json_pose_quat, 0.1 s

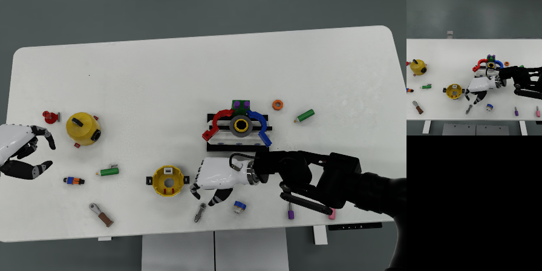R 273 24 51, -64 35 -68, 47 88 2, 24, tips -42 127 187, -45 171 205, -49 122 151, -69 128 142, -89 134 133. L 349 346 220, -1 -65 -76, 99 -12 9, 24, tips 37 99 198, 41 158 210, 44 111 155, 65 115 148, 87 119 142. Camera 158 27 959, 30 0 -95, 0 -100 0
{"right": {"position": [0.273, 0.024, 0.051], "rotation": [0.387, -0.216, -0.890, -0.104], "gripper": 0.024, "thumb": [-0.042, 0.127, 0.187], "index": [-0.045, 0.171, 0.205], "middle": [-0.049, 0.122, 0.151], "ring": [-0.069, 0.128, 0.142], "little": [-0.089, 0.134, 0.133]}, "left": {"position": [0.349, 0.346, 0.220], "rotation": [0.260, 0.711, 0.611, -0.230], "gripper": 0.024, "thumb": [0.037, 0.099, 0.198], "index": [0.041, 0.158, 0.210], "middle": [0.044, 0.111, 0.155], "ring": [0.065, 0.115, 0.148], "little": [0.087, 0.119, 0.142]}}

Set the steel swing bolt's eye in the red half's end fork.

{"right": {"position": [0.270, 0.024, 0.046], "rotation": [0.388, -0.213, -0.891, -0.103], "gripper": 0.029, "thumb": [-0.042, 0.128, 0.187]}, "left": {"gripper": 0.025}}
